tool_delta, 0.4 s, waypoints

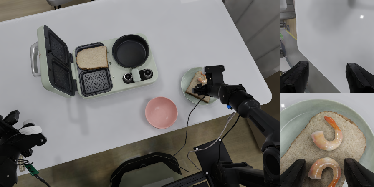R 275 726 260, -3 90 43, 100 -1 9, 49. L -387 567 87, -29 63 72, 22 77 -60, 49. Camera 763, -1 95 31, 100 1 0

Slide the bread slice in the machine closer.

R506503476501500500501 L500500500500500500501
